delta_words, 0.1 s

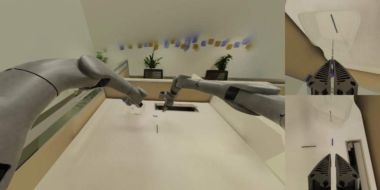R 201 555 590, -15 97 18, 20 -14 97, 18. L -157 525 660, -41 70 58, -51 35 -79, 8. Base. Camera 672, 0 54 84, 100 1 0

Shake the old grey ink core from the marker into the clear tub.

R right 0 tipaway 0 open 1 L left 14 up 18 away 3 tipnear 1 tipright 3 close 8 B500500500
